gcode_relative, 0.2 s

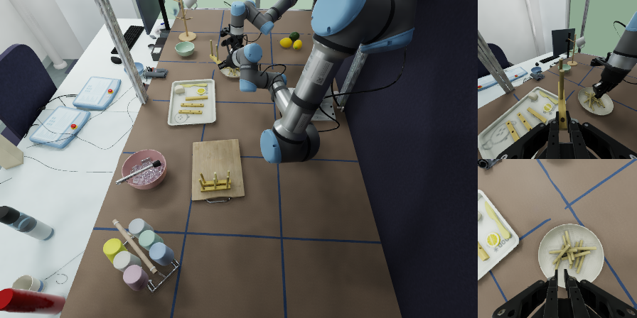R 443 -278 101, 6 8 -100, -54 -83 -10, 16. L 494 -23 245, 50 -62 -60, -78 -63 0, 18. Camera 357 1109 1015, 3 -57 -82, -100 -4 -1

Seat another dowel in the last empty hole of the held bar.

T1 G91 G1 X2.8 Y-8.0 Z-2.4 A0.9 B-1.5 C11.7 S15.7
T2 G91 G1 X0.0 Y0.0 Z0.0 A0.0 B0.0 C0.0 S0.0
